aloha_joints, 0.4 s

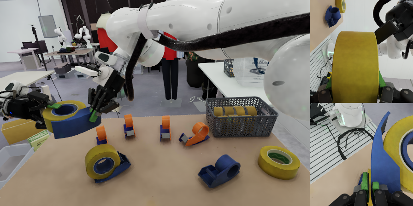R joints 34 23 11 -79 41 101 -112, 381 180 290, -47 52 -72, 57 80 21, 4. L joints 23 -8 0 -133 -63 72 42, 401 300 292, -14 -98 -17, -2 -17 99, 54. Camera -93 -56 569, 89 5 -45, 2 -100 -7
[0.401, -0.138, -0.001, -2.320, -1.107, 1.261, 0.738, 0.67, 0.600, 0.393, 0.186, -1.386, 0.724, 1.755, -1.948, 0.05]

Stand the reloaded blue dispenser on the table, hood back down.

[0.404, -0.185, 0.002, -2.364, -1.120, 1.288, 0.732, 0.17, 0.604, 0.371, 0.184, -1.426, 0.746, 1.793, -1.937, 0.00]
